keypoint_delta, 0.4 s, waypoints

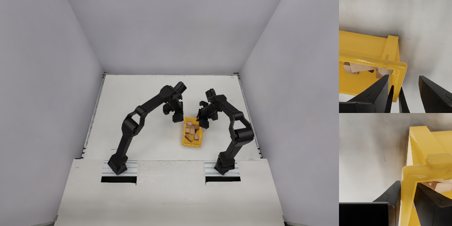R 191 915 461, -43 90 -3, -13 -9 -99, 9. L 83 862 472, 41 91 -7, 1 7 100, 31. Camera 987, 0 87 48, 100 -1 0

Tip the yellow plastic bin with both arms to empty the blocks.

R468500512498499478505501496 L513526497499501504500500495
